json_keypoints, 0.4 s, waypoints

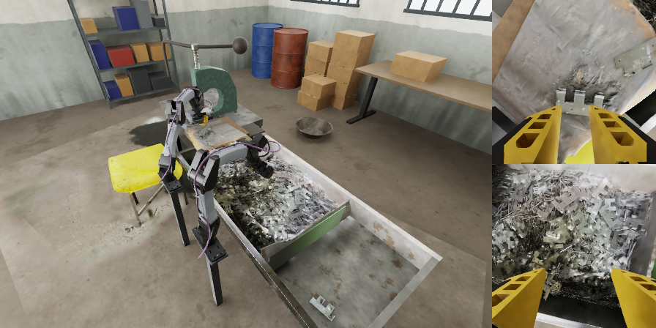R 372 -144 285, 48 11 -87, 22 -97 0, 88. L 379 514 262, 29 -25 -93, -74 -67 -5, 33. Camera -211 -860 1067, 44 65 -62, 83 -56 0
{"right": {"points": [314.3, -157.7, 389.6, 359.6, -91.8, 285.2, 383.8, -196.9, 285.1]}, "left": {"points": [345.0, 543.4, 373.6, 359.9, 496.4, 261.1, 398.7, 531.7, 263.8]}}

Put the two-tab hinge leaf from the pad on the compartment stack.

{"right": {"points": [304.9, -42.2, 375.0, 337.6, 33.6, 276.3, 387.3, -44.8, 276.3]}, "left": {"points": [325.0, 538.4, 426.0, 344.5, 493.0, 306.9, 364.4, 585.0, 312.5]}}
